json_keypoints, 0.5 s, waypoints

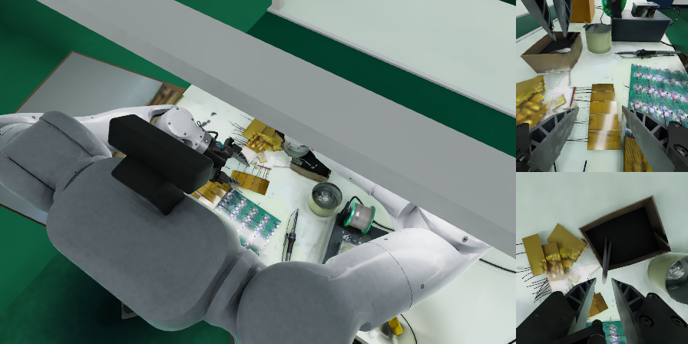R 377 -40 96, 12 7 -99, -24 -97 -9, 23. L 273 71 38, 18 -71 -69, -97 -24 0, 66. Camera 3 -156 820, 35 22 -91, 53 -85 0
{"right": {"points": [362.9, -47.8, 215.0, 382.0, -19.2, 98.0, 371.7, -60.3, 94.0]}, "left": {"points": [251.1, 155.9, 120.4, 231.3, 60.7, 38.0, 314.3, 81.6, 38.4]}}

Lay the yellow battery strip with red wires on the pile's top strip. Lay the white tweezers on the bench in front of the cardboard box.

{"right": {"points": [366.9, -51.7, 186.9, 380.3, -19.0, 70.4, 369.8, -59.5, 65.4]}, "left": {"points": [246.4, 154.3, 86.6, 227.3, 58.8, 4.6, 309.7, 80.3, 4.6]}}
